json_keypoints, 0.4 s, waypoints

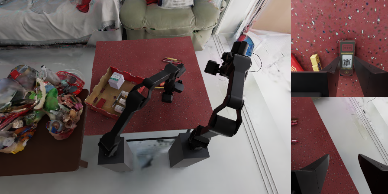R 308 -386 221, 45 -23 -86, -45 -89 1, 50. L 322 -120 18, 1 -1 -100, -97 25 -1, 19. Camera -174 43 879, 49 -2 -87, -6 -100 -1
{"right": {"points": [254.4, -358.0, 324.8, 324.1, -354.5, 221.0, 292.6, -417.4, 221.6]}, "left": {"points": [321.2, -119.0, 137.7, 303.0, -115.3, 17.6, 340.6, -125.1, 17.9]}}

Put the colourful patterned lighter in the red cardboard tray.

{"right": {"points": [254.4, -358.0, 324.8, 324.3, -354.2, 221.1, 292.5, -417.6, 221.6]}, "left": {"points": [320.9, -118.4, 151.8, 311.0, -116.9, 31.8, 330.3, -121.9, 31.8]}}
